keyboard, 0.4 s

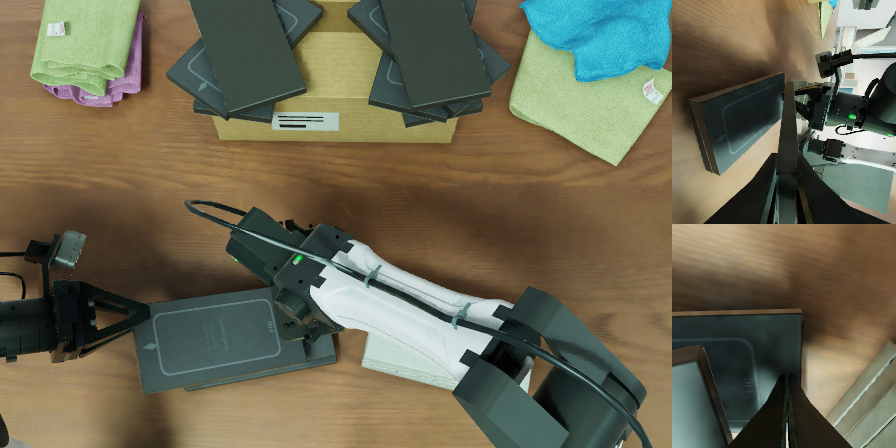R -21 864 200, -1 100 8, 98 0 19, 0. L -223 776 179, 88 42 21, 41 -91 7, 12. Camera 904, 0 94 35, 100 0 0

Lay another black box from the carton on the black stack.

L> d5 f8 w5 k1 e1 x12
